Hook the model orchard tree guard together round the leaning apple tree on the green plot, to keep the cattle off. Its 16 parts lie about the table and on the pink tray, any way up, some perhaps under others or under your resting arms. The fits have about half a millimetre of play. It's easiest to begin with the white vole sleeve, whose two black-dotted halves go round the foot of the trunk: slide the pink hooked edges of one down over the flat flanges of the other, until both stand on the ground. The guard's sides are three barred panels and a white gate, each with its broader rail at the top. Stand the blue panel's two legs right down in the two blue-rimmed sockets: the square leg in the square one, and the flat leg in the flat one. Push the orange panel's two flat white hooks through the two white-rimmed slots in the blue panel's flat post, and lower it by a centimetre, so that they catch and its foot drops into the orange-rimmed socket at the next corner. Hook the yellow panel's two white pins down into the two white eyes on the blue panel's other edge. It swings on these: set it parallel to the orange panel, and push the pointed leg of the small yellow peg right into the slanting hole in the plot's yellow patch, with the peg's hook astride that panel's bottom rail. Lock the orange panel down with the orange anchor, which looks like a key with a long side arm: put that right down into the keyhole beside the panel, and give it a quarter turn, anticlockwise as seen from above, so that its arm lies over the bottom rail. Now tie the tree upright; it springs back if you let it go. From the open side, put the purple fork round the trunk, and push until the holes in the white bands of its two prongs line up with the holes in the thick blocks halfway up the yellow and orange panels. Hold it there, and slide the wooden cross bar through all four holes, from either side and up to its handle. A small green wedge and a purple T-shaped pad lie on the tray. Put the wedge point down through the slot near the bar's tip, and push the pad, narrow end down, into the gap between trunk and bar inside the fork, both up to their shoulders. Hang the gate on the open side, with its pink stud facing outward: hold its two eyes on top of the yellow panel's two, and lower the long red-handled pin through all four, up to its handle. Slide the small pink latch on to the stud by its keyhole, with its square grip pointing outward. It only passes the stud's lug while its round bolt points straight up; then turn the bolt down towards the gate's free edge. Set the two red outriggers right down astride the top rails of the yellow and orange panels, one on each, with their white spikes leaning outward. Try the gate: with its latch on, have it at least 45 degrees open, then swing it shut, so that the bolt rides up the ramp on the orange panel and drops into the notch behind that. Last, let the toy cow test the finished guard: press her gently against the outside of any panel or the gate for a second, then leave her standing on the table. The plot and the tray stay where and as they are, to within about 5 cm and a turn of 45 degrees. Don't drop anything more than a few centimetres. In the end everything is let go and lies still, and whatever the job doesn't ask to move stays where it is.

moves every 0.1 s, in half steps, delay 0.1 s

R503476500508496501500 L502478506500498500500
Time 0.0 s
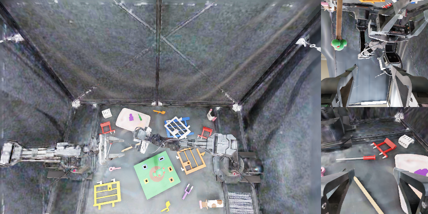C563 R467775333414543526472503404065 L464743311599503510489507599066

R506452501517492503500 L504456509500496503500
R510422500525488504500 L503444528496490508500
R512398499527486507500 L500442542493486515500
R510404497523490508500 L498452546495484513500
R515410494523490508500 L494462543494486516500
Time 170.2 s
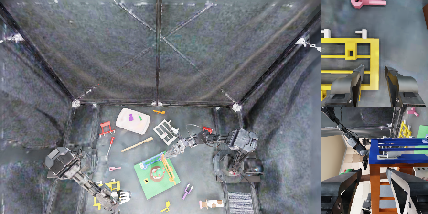C563 R515766302411500454499400501040 L449807260496596526598500518040

L497516510
L497516510
L497516510
L497510510
L497508510
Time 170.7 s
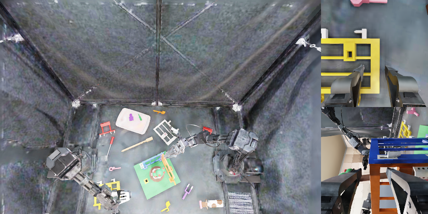C563 R516766302411500454499400501040 L449809261496596526599500517040

L499506508
L499504506
L499504508
L499504506
L499504508
L499504506
L500504507
L499504508
L499504508
L499504506
L499504506
L499504506
L500504507
L499504508
L499502506
L499502506
L499502506
L499502506
L499502506
L499502506
L499502506
L500502503
L498502504
L498502504
L500502503
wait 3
L501502504
L501502504
L501502504
hold
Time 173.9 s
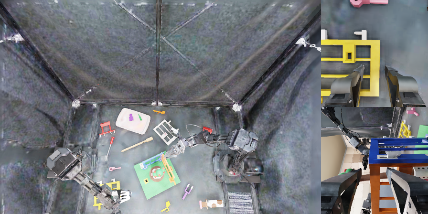C563 R516766302411500454499400501040 L449810261495596526598500518040

hold
hold
L500500503501500502461
L498500501501500502460
L500500500500500500476
L499500498500500500483
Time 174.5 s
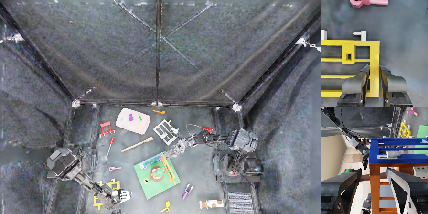C563 R516766302411500454499400501040 L449810262495596527598500518018

L500500500500500500483
L500500500500500500483
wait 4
R521502509 L498476501
R542500521 L498452501
R555488525501496502500 L508426497501500494490
R553480516504494502500 L519416492499500488490
R546478506504492502500 L525420490498500487490
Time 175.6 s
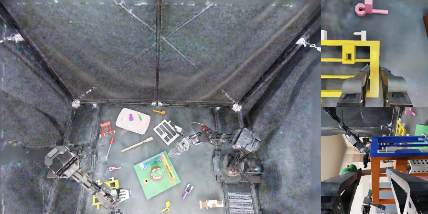C563 R522765305411500453499400501040 L448804263494596529598500520018

R536486502503494500500 L519438489497502490490
R522490486504490499500 L521448488498500487490
R514490478506488501500 L523456488498500484490
R509492474506488501500 L525460487500500483490
R504494475506488501500 L522462486498500484490
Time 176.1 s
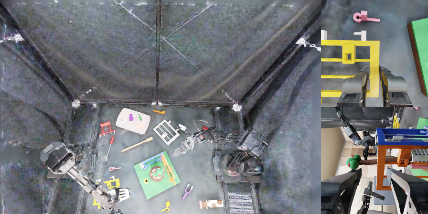C563 R529762304414501448500400497040 L451794264500595531597493521018

R503494476504490499500 L520466486498502487490
R503494476503490500500 L520468486498502487490
R500494480504490502500 L517468486498500487490
R500494480504490502500 L517468486498500487490
R500492483504492502500 L515470487496502488490
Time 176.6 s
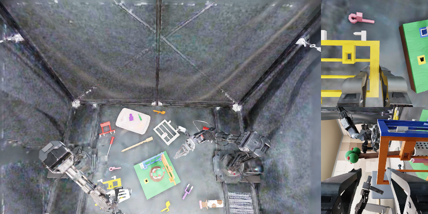C563 R530761300418503443500400495040 L454791264507594533596486522018

R496494488503494500500 L512476486496502491490
R494496492 L510478486495502493490
R495496496 L508482484495502493490
R493494497 L508482484495502493490
R493494497 L507482485497502495490
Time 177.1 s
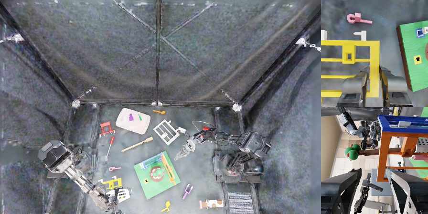C563 R531761299419504442500400494040 L455790264508594533596484522018

R493494497 L507482485497502495490
R493496497 L507482485497504495490
R493496497 L507484485497504495490
R496498498 L508484484495502493490
R496498498 L507484485497502495490
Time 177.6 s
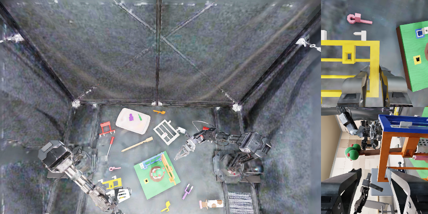C563 R531760299419504441500400494040 L455789264508594533596484522018

R496498498 L508484484495504493490
R496498498 L507484485497504495490
R496498498 L507484485497504495490
R496498498 L505484487497502495490
R496498498 L507484485497502495490
L507484485497502495490
L507484485497502495490
L507484485497504495490
L506484488497502495490
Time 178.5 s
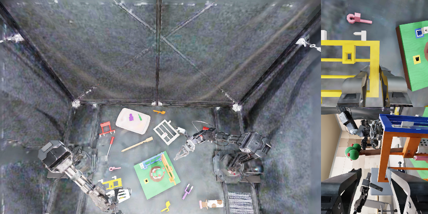C563 R530760298420504441500400493040 L455789264509594533596483522018

L506486488495502496490
L505488489
L506488491
L506488491
L506488491
L506488491
R502498486503494500500 L516478491497500490490
R508496470508486501500 L524468493500498483490
R511494460511480502500 L528462495501496477490
R513492456511480502500 L528462495501496477490
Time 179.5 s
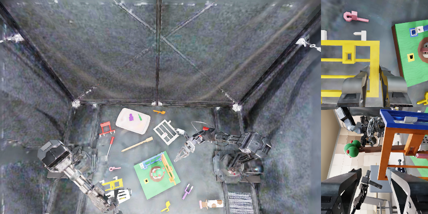C563 R531760295422505437501400491040 L457786263514593533595478524018

R519490444514474502500 L538450495502496469490
R524490431520468503500 L545440495502494462490
R529492423523464505500 L549436499504492458490
R531492423523462505500 L547438503507490458490
R534494427523464505500 L544444510511488457490
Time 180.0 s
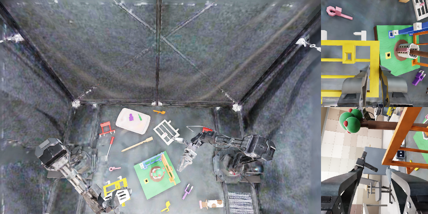C563 R535758281438513422506402479040 L466776264534587537585455528018

R536494430523464505500 L542446514514488458490
R537498434523464505500 L537452518516488461490
R535498438525464507500 L534456520519488462490
R534498441523464508500 L531464522522488462490
R534498441522464506500 L528468522523488464490
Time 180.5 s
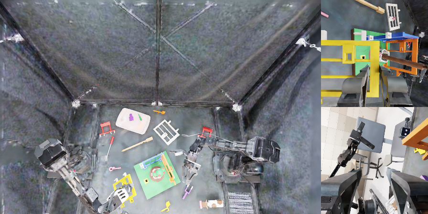C563 R544758264464527411519408465040 L474766269554567552561427530018

R534498444522462506500 L524472523526490464490
R532498448522462506500 L521476522527492466490
R528498450520464508500 L518478519527494466490
R527498449520464508500 L516478516526494464490
R523500447520462503500 L517476510526496461490
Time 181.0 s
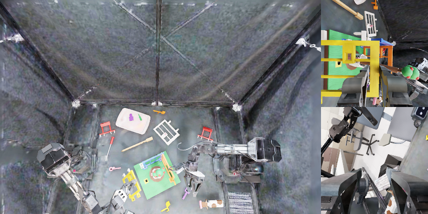C563 R551757252489540409535416459040 L479759273563541566537409521018

R519504447521462502500 L515474507526500461490
R512506452517464500500 L516476501523504464490
R509508457514470500500 L514480500519504469490
R503508463513476498500 L512486496516504474490
R501504477509486499500 L506492498512504482490
